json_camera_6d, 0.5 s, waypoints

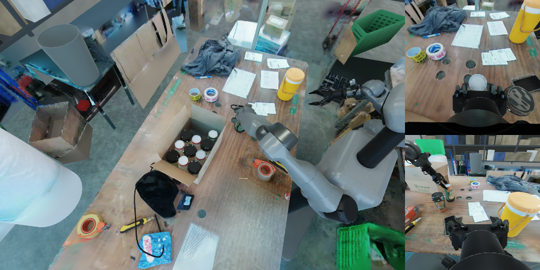R 693 -235 1248, -79 7 62, 29 -84 46, 89. L 267 -111 1275, 14 -8 99, 97 20 -12, 59. Camera 1186, 0 -51 -86
{"right": {"position": [0.693, -0.235, 1.248], "rotation": [-0.549, -0.537, -0.640, 0.287, -0.841, 0.459], "gripper": 0.089}, "left": {"position": [0.267, -0.111, 1.275], "rotation": [0.191, -0.976, -0.107, 0.972, 0.203, -0.117], "gripper": 0.059}}

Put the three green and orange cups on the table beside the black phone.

{"right": {"position": [0.693, -0.235, 1.248], "rotation": [-0.549, -0.537, -0.640, 0.287, -0.841, 0.459], "gripper": 0.089}, "left": {"position": [0.268, -0.107, 1.281], "rotation": [0.196, -0.975, -0.105, 0.971, 0.208, -0.117], "gripper": 0.045}}
